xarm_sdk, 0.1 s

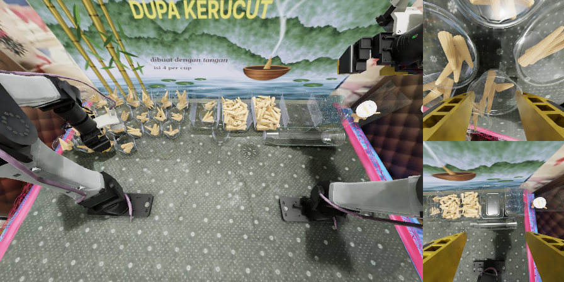R 275 -356 317, 50 -1 -86, -2 -100 0, 94. L 219 435 45, -1 -1 -100, -77 -64 2, 63. Camera -82 5 557, 52 2 -85, 3 -100 -1
right.set_servo_cartesian([274.9, -356.5, 317.3, 179.7, -30.3, -0.9])
right.set_gripper_position(850)
left.set_servo_cartesian([219.3, 434.5, 45.5, 179.1, 0.0, -50.3])
left.set_gripper_position(572)

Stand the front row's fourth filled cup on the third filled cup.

right.set_servo_cartesian([274.9, -356.4, 317.4, 179.7, -30.3, -0.9])
left.set_servo_cartesian([219.1, 433.6, 63.5, 179.1, 0.0, -50.4])
left.set_gripper_position(522)
